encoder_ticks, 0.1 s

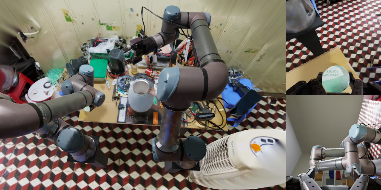R joints 93 -71 77 -6 -34 91, 355 68 445, -61 79 0, 0 0 -100, 82. L joints 63 -99 143 -113 -89 3, 258 332 48, -29 18 -94, 50 87 1, 61. Camera -194 -46 1069, 49 2 -87, 6 -100 2
3109,1235,2927,1981,1659,3079,82,2769,919,3670,764,1040,2088,61

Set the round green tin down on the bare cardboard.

3109,1235,2927,1981,1659,3079,82,2772,953,3686,715,1038,2098,21
